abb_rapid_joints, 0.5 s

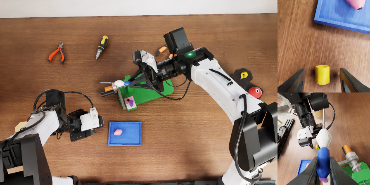R joints 23 108 85 -41 -62 -46, 330 50 212, -16 89 -42, 97 5 -25, 15. L joints 10 93 37 -34 28 89, 234 212 16, 9 -47 -88, -98 -19 0, 43. Camera 39 34 883, 36 0 -93, -2 -100 -1
T_ROB_R: MoveAbsJ [22.9,108.4,85.1,-41.1,-62.4,-45.7], vmax, fine, tool0;
T_ROB_R: g_MoveTo 15.2;
T_ROB_L: MoveAbsJ [10.4,92.9,37.5,-34.0,28.0,89.1], vmax, fine, tool0;
T_ROB_L: g_MoveTo 43.4;

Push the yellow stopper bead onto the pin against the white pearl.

T_ROB_R: g_MoveTo 0.0;
T_ROB_L: MoveAbsJ [10.4,92.8,37.5,-34.0,27.9,89.1], vmax, fine, tool0;
T_ROB_L: g_MoveTo 2.3;
